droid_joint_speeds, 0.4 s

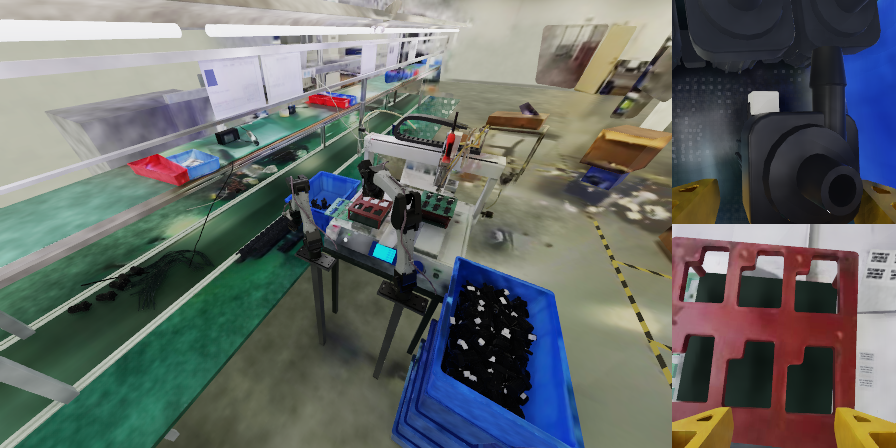R joints 51 107 109 -65 26 39, 334 69 393, 60 5 -80, 10 -100 1, 45. L joints 53 127 49 22 2 -34, 255 562 52, 36 42 -83, 93 -14 33, 58. Camera -639 -262 1052, 66 38 -64, 50 -87 0

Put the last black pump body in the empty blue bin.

[0.00, 0.00, 0.00, 0.00, 0.00, 0.00, 0.53, 0.00, 0.00, 0.00, 0.01, 0.01, 0.01, 0.38]
